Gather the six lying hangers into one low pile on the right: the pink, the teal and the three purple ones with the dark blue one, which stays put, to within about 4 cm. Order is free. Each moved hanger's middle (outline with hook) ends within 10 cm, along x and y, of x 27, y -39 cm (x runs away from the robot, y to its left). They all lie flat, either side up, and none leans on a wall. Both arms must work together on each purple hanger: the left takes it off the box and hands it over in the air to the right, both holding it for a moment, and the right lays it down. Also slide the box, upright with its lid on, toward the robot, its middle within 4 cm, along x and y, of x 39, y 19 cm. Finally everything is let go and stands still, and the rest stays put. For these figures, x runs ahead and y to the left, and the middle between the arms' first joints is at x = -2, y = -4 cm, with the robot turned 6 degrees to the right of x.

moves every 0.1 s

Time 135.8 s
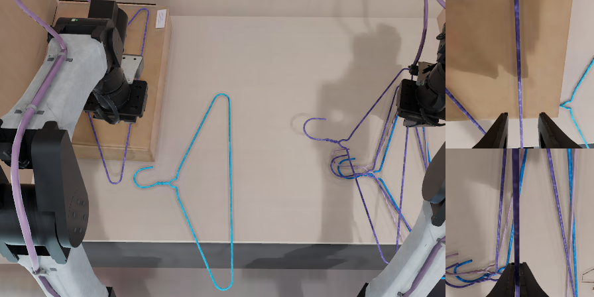C568 R598689340500600499597499476003 L457680337500600501600500490023

R539511500501488501498 L497529496496499500500
R535514498500487501498 L497527495495499500500
R531516499500488501498 L497526495495499500500
R522520501500491501498 L497526494494499500500
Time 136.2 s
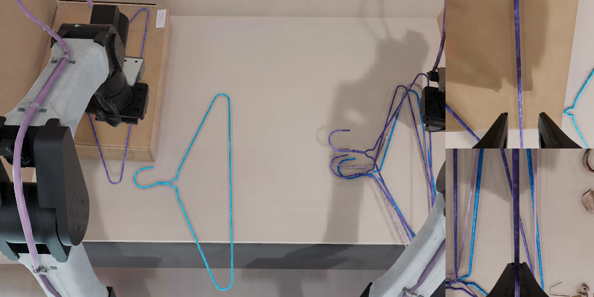C568 R609693339500600498599499484003 L457683338500600502600500490023

R513521502501493501498 L497525493494499500500
R508520502502495501498 L497524492494499500500
R506518502502497501498 L497523491494499500500
R504518500 L497522491494499500500
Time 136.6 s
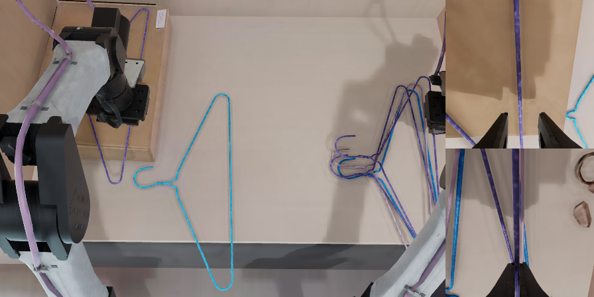C568 R612697340501600499599499487003 L457684338500600503600500490023

R501519498 L497522491494499500500
R500519496 L497521491494499500500
R500518496 L497520491494499500500
R500517496 L497519491494499500500
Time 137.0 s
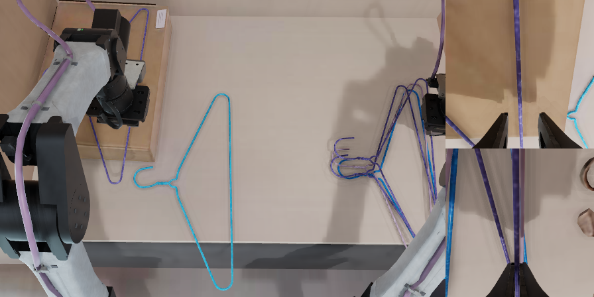C568 R613700340501600499599498488003 L457685338500600502600500490023

R500517496 L497519491494499500500
R500515495 L497517492494499500500
R499512495 L498510495496499500500
R499510495 L499503498
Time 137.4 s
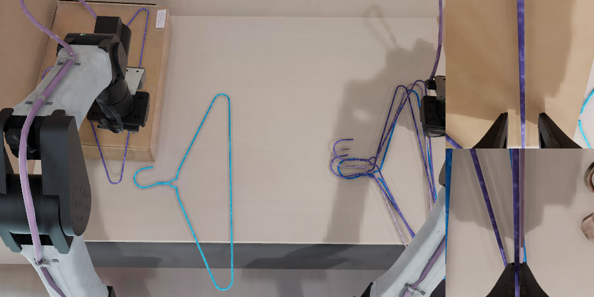C568 R613702340502600499599498488003 L457689337500600498600500491023

R499509495 L499503498
R499508494 L499503498
R499508494 L499503498
R499507495 L499503498
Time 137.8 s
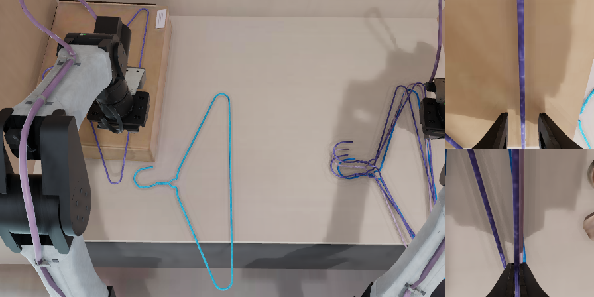C568 R613703339501600499599499488003 L457689337500600498600500491023

R499505498 L499503498
R498502500 L499503498
R498501501 L499503498
L499503498
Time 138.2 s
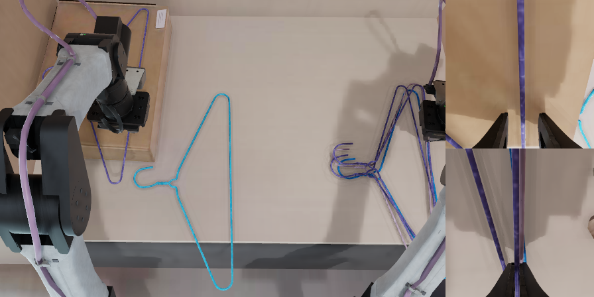C568 R613704339500600499599500489003 L457689337500600498600500491023

L499503498
L499503498
L499503498
R500499500500500499534 L499502498499499500477
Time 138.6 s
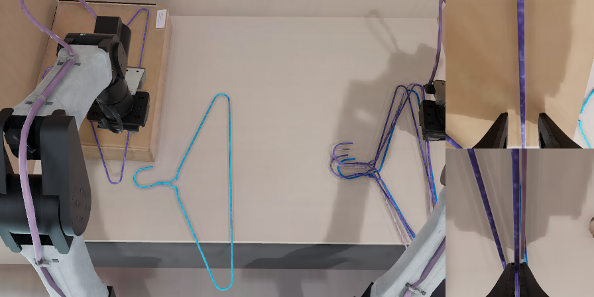C568 R613704339499600499599500489008 L457689337500600498600500491017

R500499500500500499534 L499502498499499500477
R500499500500500499524 L500502498499500500491
L501500498
R501489500 L501500498
R501480500 L501500498
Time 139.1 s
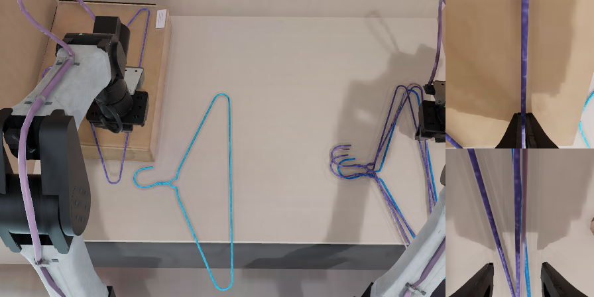C568 R612704339499600499599501489036 L456689337500600498600500492003

R493465501 L501490498
R486449503501501499500 L501481498
R476444506502504498500 L505469495
R465445509503505498500 L509458494500502500498
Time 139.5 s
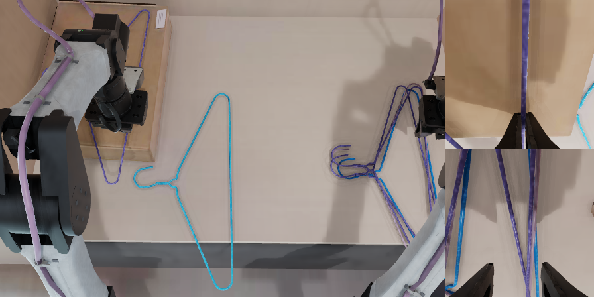C568 R608696338498600497599501488036 L456686335500600495600500492003

R464456507503506498500 L511457495501503500498
R463464505502507498500 L520462490503508500498
R463468503501509499500 L529467486505514500498
R466471501501509499500 L531472484506516500498
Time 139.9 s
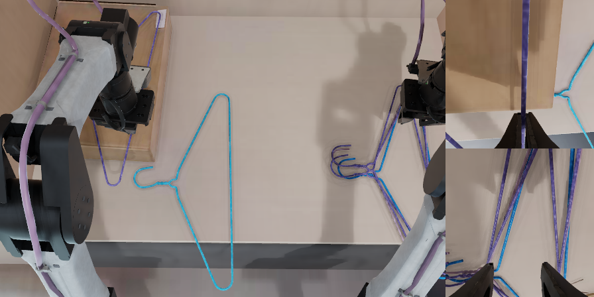C568 R596689341499600498599501485036 L461681332499600493599500486003

R464470501501509499500 L534477481505518500498
R463469501502509499500 L535481479505518499498
R465470500502509499500 L534482481505517499498
R463470500502509499500 L536482480506518499498
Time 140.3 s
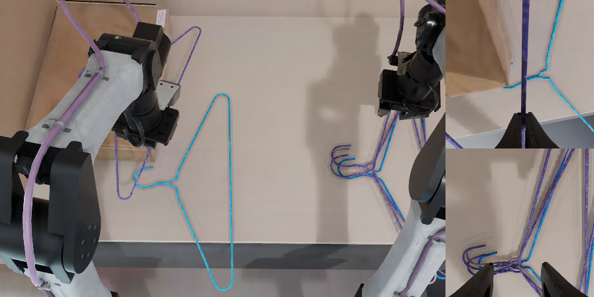C568 R585684343499600497598500481036 L471680324498600491595499469003

R461471500502509499500 L538481482507519498498
R464472500502509499500 L535483483507518498498
R462472501503510499500 L537483483507518498498
R461470501503511499500 L537484483507518497498
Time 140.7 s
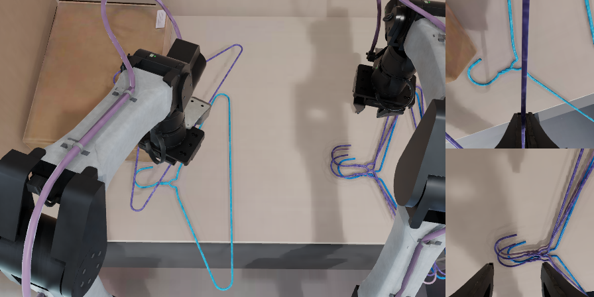C568 R573681343499600495597499475036 L482680316496600491588499453003

R464470502504511499500 L535484484507517497498
R462470502505513499500 L531484487507515497498
R460470501505515499500 L527484490507512497498
R464472501505514499500 L522484493507510497498
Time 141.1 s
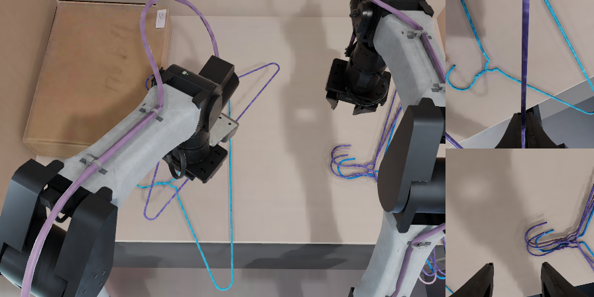C568 R560678343500600495595498468036 L490680310495600492580499440003

R461473501505514499500 L515484497507507497498
R461474500504515499500 L509484501507504496498
R464474500504514499500 L505484503507502496498
R462476500504515500500 L505484503507502497498
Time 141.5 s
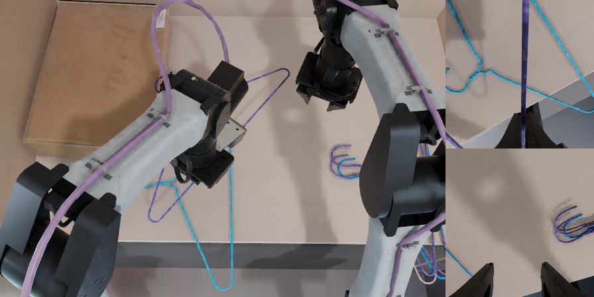C568 R547675343501600496591498459036 L492679309495600492578499438003

R460480498503515500500 L505484503506502497498
R464483497502514500500 L505484503506502497498
R461485497502514500500 L504486504506502497498
R461488497501515499500 L504490503504502498498
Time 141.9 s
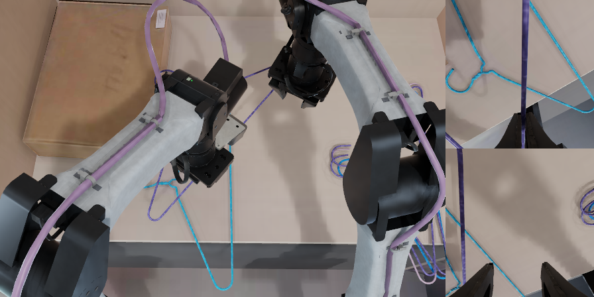C568 R535671343500600499587500450036 L493676309498600497578500438003

R464491497500514499500 L503496502
R469500497500513499500 L502499502
R476505497500512499500 L501500502
R481508498500511499500 L501500503
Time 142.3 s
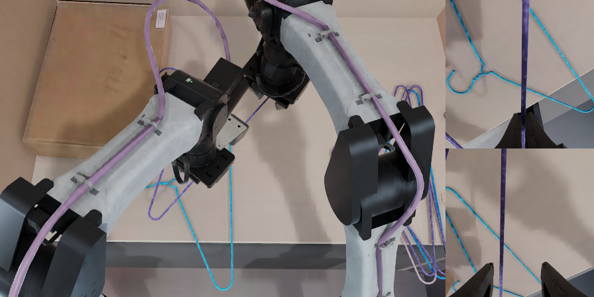C568 R525671342500600499582499442036 L493676309498600497577500437003

R484509500500509499500 L501500502
R488507501501507499500 L501500502
R492508502501505499500
R496507502501503499500
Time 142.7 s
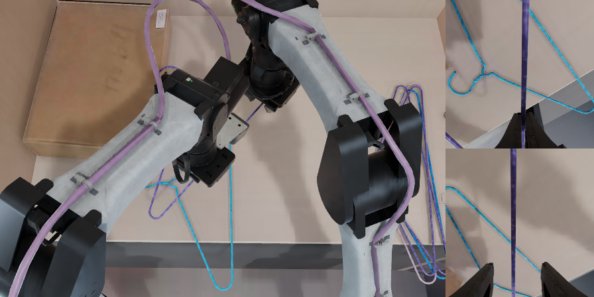C568 R522673342500600499579499438036 L493675309499600498577500437003

R498510501
R498511500
R498512500
R497511501
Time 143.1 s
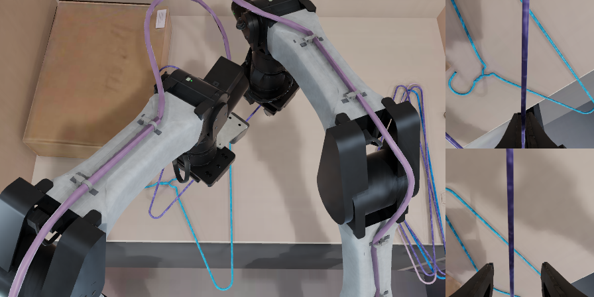C568 R522676342500600498578498438036 L493675310499600498577500437003

R497507502
R497504502
R497502501
R498502500
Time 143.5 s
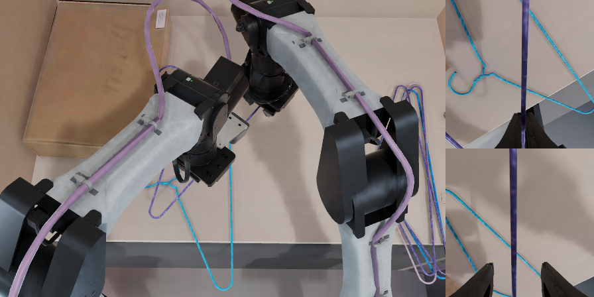C568 R522677343500600499578499438036 L493675310499600498577500437003

R498502500
R498502500
R498501500
hold
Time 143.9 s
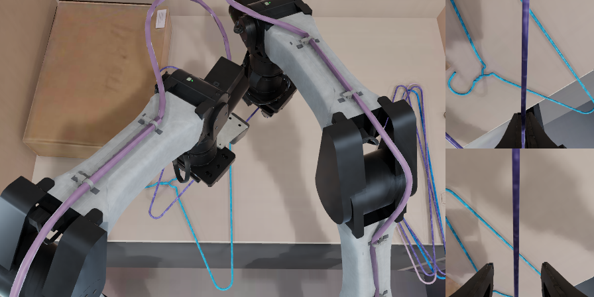C568 R521678342500600498578499437036 L493676310498600498577500437003

hold
hold
hold
R501499501501500500464
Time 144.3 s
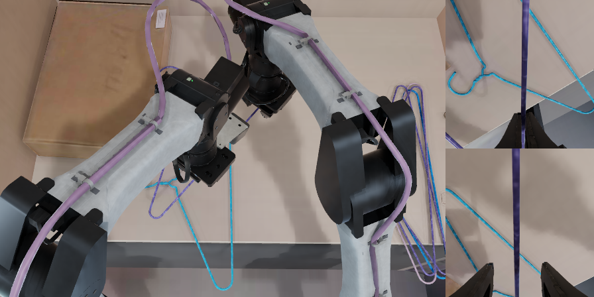C568 R521678342500600498577499437026 L493676310498600498577500437003

R501499501501500500464
R501499501501500500485
hold
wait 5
R501498500
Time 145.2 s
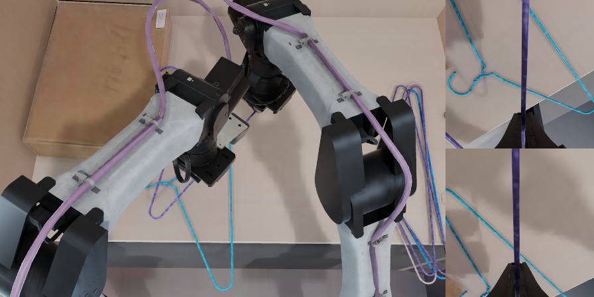C568 R521678342500600498577499437003 L493676310498600498577500437003

R501498500
R501498500
R501497501
R501497501
R501497501
R501497501
R501497501
R501497501
R501497500
R501497501 L500499500500500500540
R500498500 L500498500500500500540
R500498500 L500498500500500500534
R498498499 L499499499500500500509
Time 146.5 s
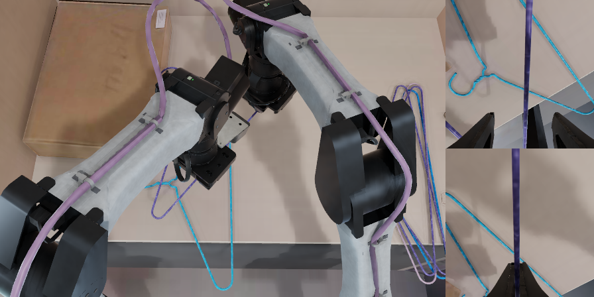C568 R521678343502600499577498437003 L494675310498600498577500437047

R497498499 L499492498500500500505
R497498499 L498483498
R508500499499498502498 L491481500503503502500
R518502499499496502498 L483482501506506503500
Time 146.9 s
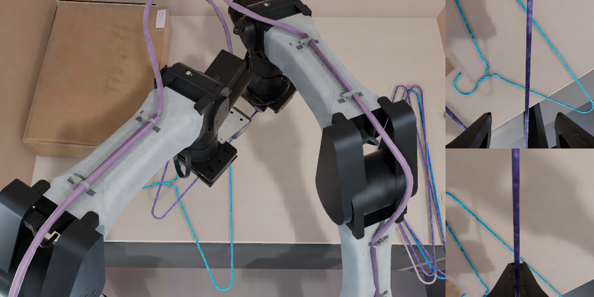C568 R522678342502600499578498437003 L494672311499600501576501436049

R530505499499492501498 L473491500508510505500
R540507501500489501498 L467500501509512507500
R535507502500488501498 L467507502507511507500
R534507503500486501498 L468510506509512507500
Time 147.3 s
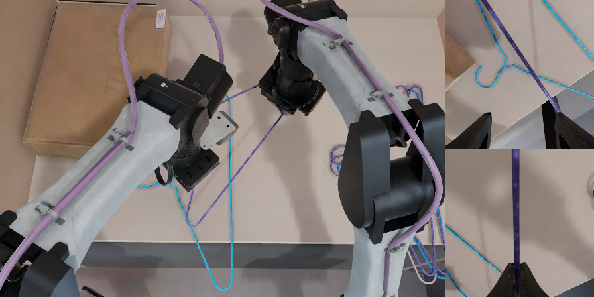C568 R535679342502600498581498441003 L486670310495599509569510428049

R535507504501485501498 L470509509511513506500
R532507502500486501498 L473508508511512506500
R535507501500486501498 L473507510512512506500
R537507503500485501498 L472507511512513506500
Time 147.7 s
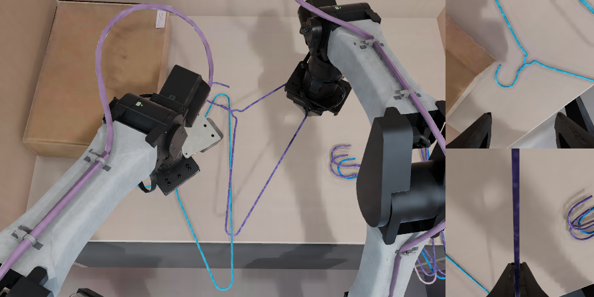C568 R547681342502600499587498450003 L478672312492598519560520422049

R533508501500486501498 L473508510511512505500
R535508501500485501498 L472507511512513506500
R536508501500484501498 L473507512513514506500
R533507502500485501498 L475507511512513505500
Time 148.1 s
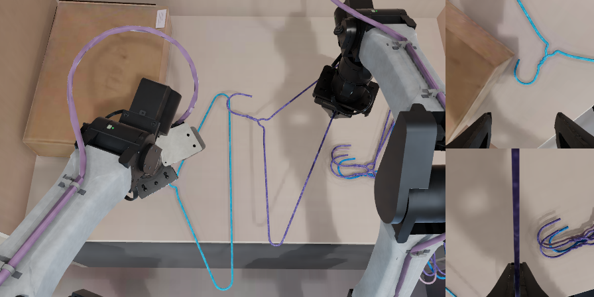C568 R559683342501600499591498459003 L469675313491595530549530418049

R536508502500485501498 L475506512512513505500
R538509501500485501498 L475506513513514506500
R534510500500485501498 L477506512512513505500
R536511499499485501498 L477506512512514505500
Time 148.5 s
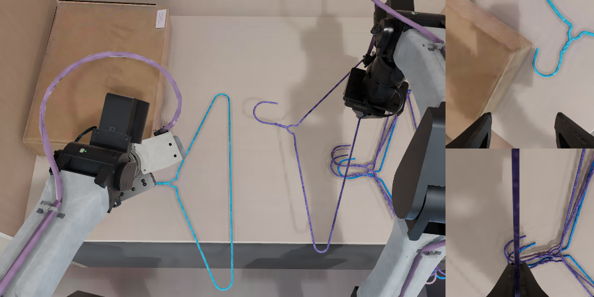C568 R572683342501600500595499468003 L460677315490591540539541417049

R537512500499484501498 L477506513513514505500
R532513500498485501498 L480506512512514504500
R535515501498485501498 L480505512513515504500
R537517503498485501498 L480504514514516504500
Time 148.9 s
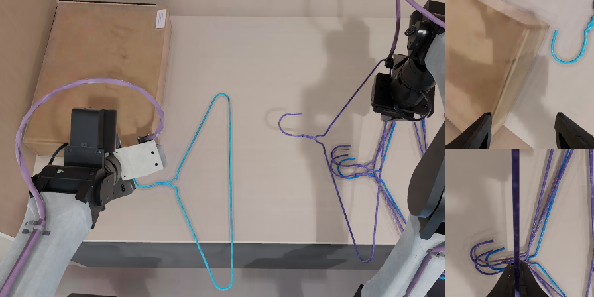C568 R584684340502600501598499479003 L452679316489586549528550418049

R534518505498486501498 L482504513513515503500
R537518505498485501498 L483503513514517503500
R538518504497484501498 L483502514515518503500
R534517504497485502498 L485502513514517503500
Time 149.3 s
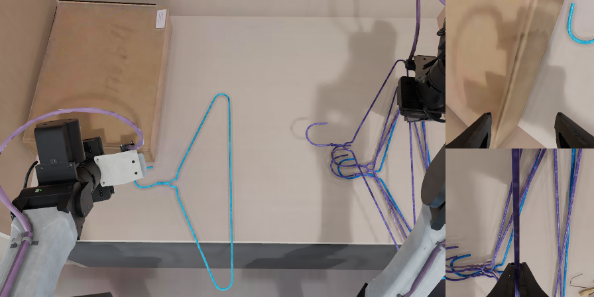C568 R597685341502600502599498489003 L444682318492581558517558421049

R535523502497485502498 L483501514516518504500
R530527499496485502498 L484501515516519504500
R524528499496487502498 L486503512514517504500
R515531501497490502498 L493502511512515503500
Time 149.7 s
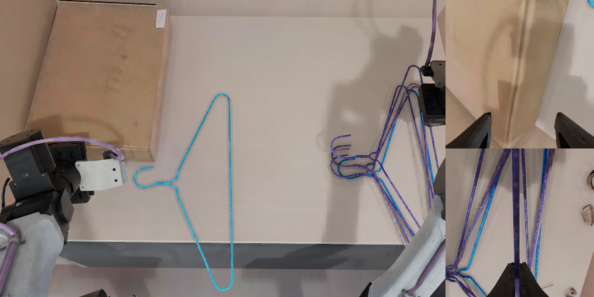C568 R607690340502600501600498499003 L436683320496574567506567426049

R508531503498493502498 L498500510510513502500
R505531503498495502498 L499500508509511501500
R503532501497497502498 L499502505507509500500
R501532499497497502498 L500503503506507499500
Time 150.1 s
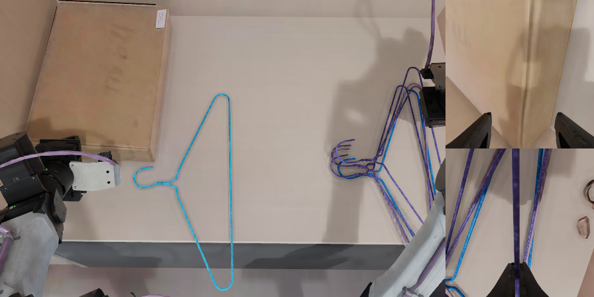C568 R609693342502600502600498503003 L434683323500569572498572431049

R501530497496498503498 L501504502504506499500
R500529496496498503498 L503504501503505499500
R499529496496499503498 L503504500502504498500
R498530496496499503498 L503504500502503498500
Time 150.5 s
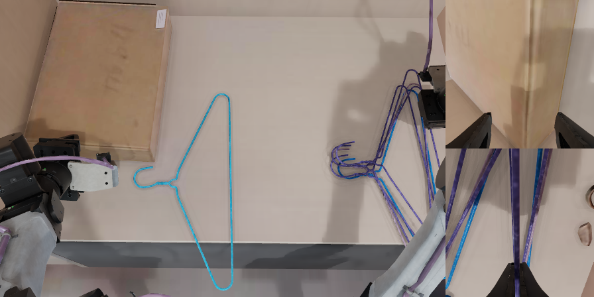C568 R610696342503600502600497504003 L434683323502568573495573432049

R497529495496499503498 L503504499502502497500
R497527494496499503498 L503504499502501497500
R497524494496499503498 L503504499
R497521495496499503498 L503502500
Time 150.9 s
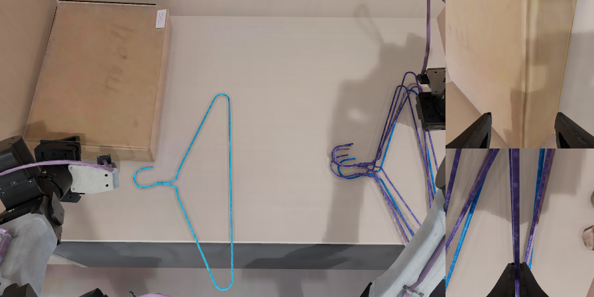C568 R610698342503600503600497504003 L435684323504567574496574433049

R497520495496499503498
R497520495495499503498
R497518495496499503498
R498511496497499502498
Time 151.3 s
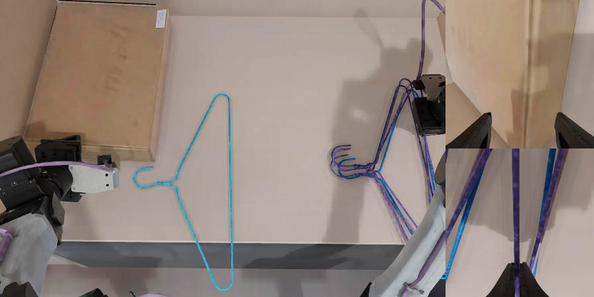C568 R609703341501600499600499504003 L435683323504567575496575434049

R499502499
hold
hold
hold
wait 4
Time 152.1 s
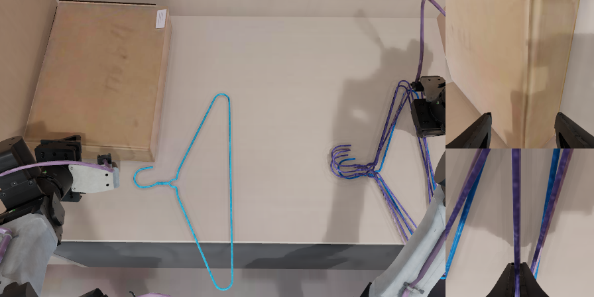C568 R609703341500600498600500505003 L435683323504567574497575434049

hold
hold
hold
R501499501
R501498501501500500530
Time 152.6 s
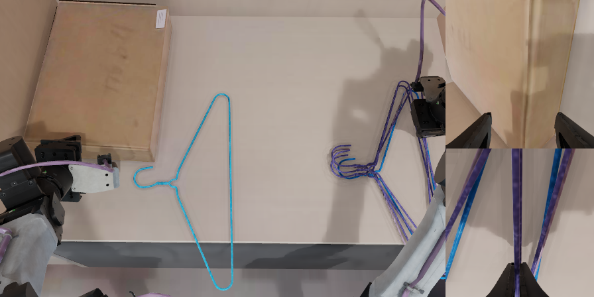C568 R609703341500600498600500505007 L435683323504567574497575434049

R501498501501500500530
R501498501501500500521
R501498501
R501489501
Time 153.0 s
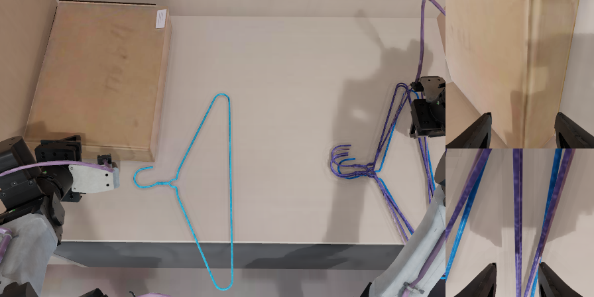C568 R609703341499600498600501505032 L435683323505567574497574433049

R501480501
R491470499
R481463497
R479464495
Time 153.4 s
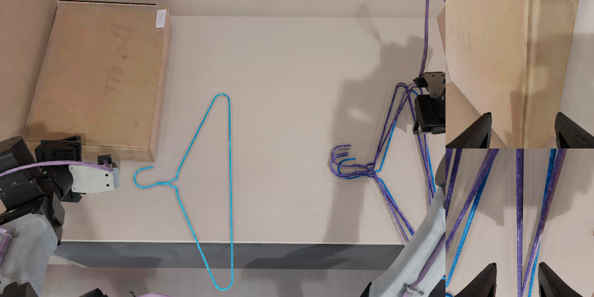C568 R608697341500600498600501505032 L435684323504567574497574433049

R468473494501502499500
R458486491
R457496488498503501500
R457499491500503500500
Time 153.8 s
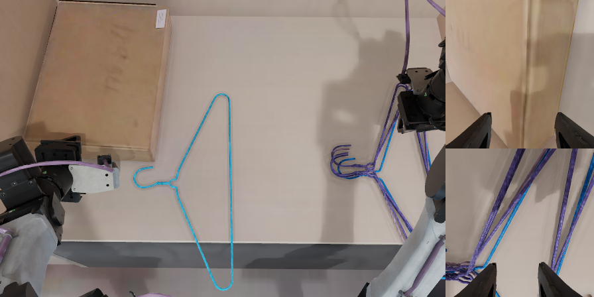C568 R596693338499600497600501507032 L435684323504567574497574433049

R459497494502504499500
R463496494502505499500
R461494496503505499500
R460495496503505499500
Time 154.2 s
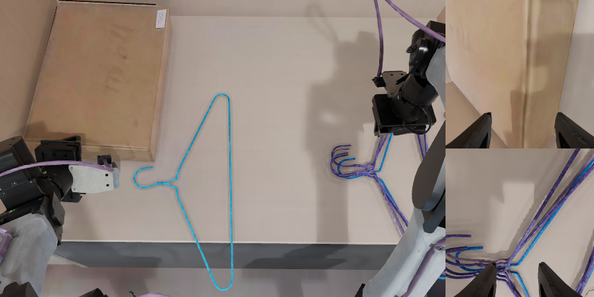C568 R584693336499600496600501506032 L435684323504567574497574433049

R462497494503505499500
R460497494503504499500
R459498494503505499500
R463498494503505499500
